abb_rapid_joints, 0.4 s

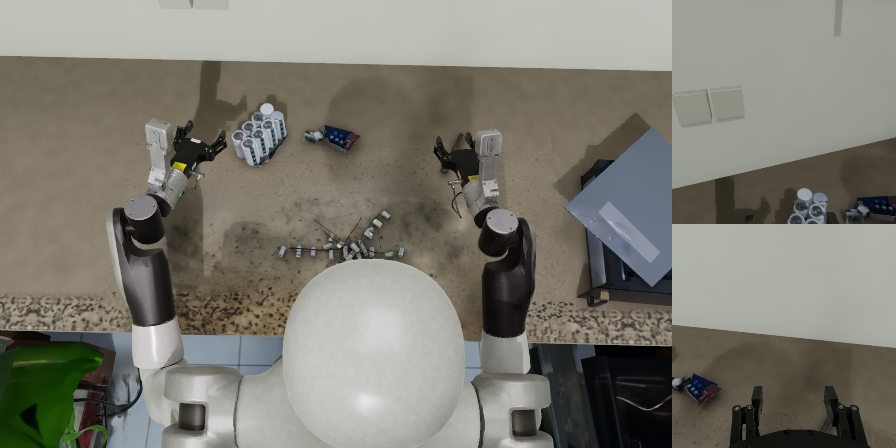R joints 11 16 1 -116 20 51 1, 563 -219 256, 94 18 -27, 18 -98 -2, 59. L joints -13 28 -14 -106 -19 47 -28, 565 325 273, 92 -27 -27, -29 -96 -1, 69. Camera -10 37 1220, 36 0 -93, 2 -100 1
T_ROB_R: MoveAbsJ [11.0,15.9,0.6,-116.5,19.6,51.3,0.7], vmax, fine, tool0;
T_ROB_R: g_MoveTo 59.3;
T_ROB_L: MoveAbsJ [-12.7,27.8,-14.0,-106.5,-18.9,47.0,-28.0], vmax, fine, tool0;
T_ROB_L: g_MoveTo 69.4;

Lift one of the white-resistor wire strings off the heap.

T_ROB_R: MoveAbsJ [13.0,25.7,-3.5,-117.1,20.1,56.2,9.2], vmax, fine, tool0;
T_ROB_R: g_MoveTo 36.5;
